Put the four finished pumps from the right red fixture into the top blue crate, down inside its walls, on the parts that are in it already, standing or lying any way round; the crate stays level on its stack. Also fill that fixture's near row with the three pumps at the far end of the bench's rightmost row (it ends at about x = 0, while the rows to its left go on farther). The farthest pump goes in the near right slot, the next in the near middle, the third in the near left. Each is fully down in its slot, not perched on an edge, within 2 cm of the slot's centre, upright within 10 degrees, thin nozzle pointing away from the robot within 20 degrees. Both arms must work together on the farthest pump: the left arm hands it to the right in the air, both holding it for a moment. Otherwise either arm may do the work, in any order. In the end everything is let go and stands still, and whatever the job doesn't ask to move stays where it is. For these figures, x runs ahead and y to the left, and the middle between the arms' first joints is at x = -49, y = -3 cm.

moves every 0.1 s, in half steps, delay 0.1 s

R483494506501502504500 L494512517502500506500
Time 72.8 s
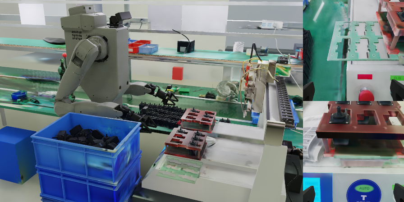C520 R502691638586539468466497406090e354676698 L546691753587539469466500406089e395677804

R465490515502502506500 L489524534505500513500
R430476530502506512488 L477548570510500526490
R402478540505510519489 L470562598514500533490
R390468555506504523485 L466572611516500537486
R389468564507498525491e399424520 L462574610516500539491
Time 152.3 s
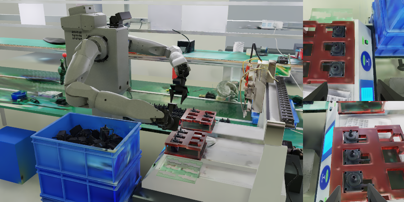C520 R527666595532557576592500461030e407622586 L533651644476572435406500534057e540611788

hold
hold
hold
hold
hold
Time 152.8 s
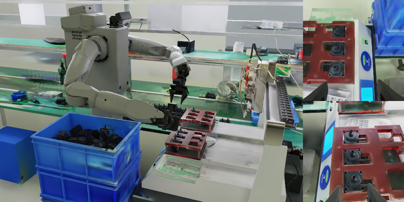C520 R527666595532557576592500462030e407622586 L533651644476572435406500534057e540611788

hold
hold
hold
hold
hold
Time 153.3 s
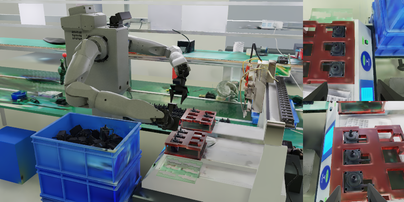C520 R527666595532557576592500462030e407622586 L533651644476572435406500534057e540611788

done
